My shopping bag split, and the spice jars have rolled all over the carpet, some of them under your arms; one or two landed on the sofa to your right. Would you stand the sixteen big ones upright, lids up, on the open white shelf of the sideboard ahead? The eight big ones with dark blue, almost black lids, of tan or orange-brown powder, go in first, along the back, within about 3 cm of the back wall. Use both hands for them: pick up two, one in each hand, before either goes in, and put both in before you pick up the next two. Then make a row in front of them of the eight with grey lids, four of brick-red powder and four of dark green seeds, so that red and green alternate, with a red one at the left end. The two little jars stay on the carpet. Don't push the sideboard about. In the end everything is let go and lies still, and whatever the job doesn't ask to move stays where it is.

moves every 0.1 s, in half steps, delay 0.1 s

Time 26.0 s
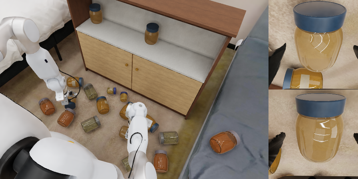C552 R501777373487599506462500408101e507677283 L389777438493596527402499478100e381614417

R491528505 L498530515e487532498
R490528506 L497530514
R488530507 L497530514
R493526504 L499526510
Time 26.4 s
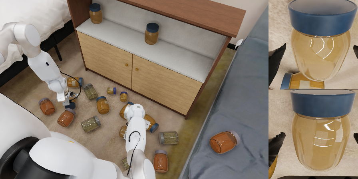C552 R499783373487599506462500408101e506677285 L388783440493596527402499478100e380620416

R496522500 L500522504
R497512502500500500465 L500512504499500498466
R494504501500500500465 L500504507500500500466
R494498501500500500473 L499496510502500499473
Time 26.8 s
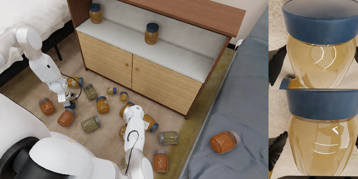C552 R498786374487599506462500408086e505678286 L388785441494596527402500478086e380623416

R496494500500500500481 L501492506502500499481
R498478501500500500481 L500480504500500500481
R504466502500500500481 L500470504501500502481
R508440505 L501442506
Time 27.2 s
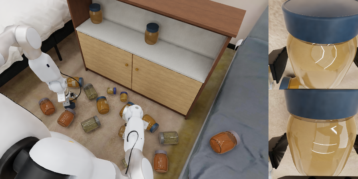C552 R497783373487599505462499407086e506678285 L388783440494596526402500478086e378619416

R510420506 L504422502502500499490e474428511
R515416514507496496490 L507420508504496495490e464426510
R518426515509494495490 L514426508505492492490
R522436513508494493490 L520434507505490492490
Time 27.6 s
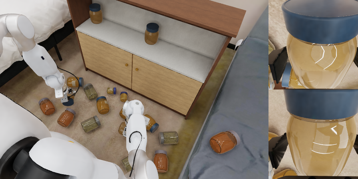C552 R498769374488599507464502407086e511674282 L388769440495596528403502476086e374608418

R524442513509494492490e536468490 L523438512507488491490
R527448519511494491490e537466492 L528442516507486489490
R534454517510492489490 L533446516508484486490
R541448527512488486490 L540446520510480482490
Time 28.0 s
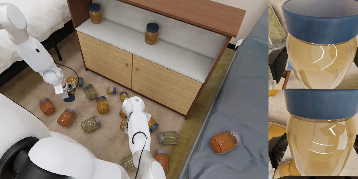C552 R503760376493599512469509405086e516669280 L393758442498595532406510466086e369600418

R544442532516484484490 L546446522509476480490
R542446531514486485490 L541454518509480483490
R537456522512490486490 L535462516508486486490
R520474514508494493490e520478498 L520478509504492491490
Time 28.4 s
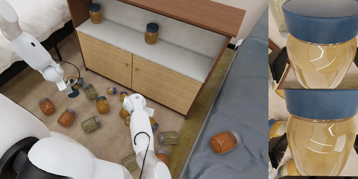C552 R510751381502598521479520404086e520666278 L400750444504593537414522454086e363596418

R508488505e514484501 L509490507
R507492503 L502494508
R506492506 L504494507
R504494507 L504494507
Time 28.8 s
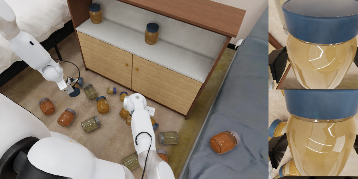C552 R511750381502598521481521404086e521664278 L400749445505593538415523453086e362595417

R503494505 L503496505
R502496503 L502496503
L502498503
hold
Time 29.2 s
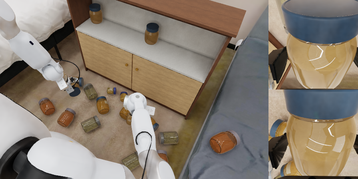C552 R511749382502598522481522404086e522663278 L401749445505592538415524453086e362594417

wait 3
R509488504 L511484507
R518474508 L522470513
R536450518505496492490 L544444523502492492490
R549432527509492488490 L556428527504486484490
R554424528513486483490 L558424531506480475490
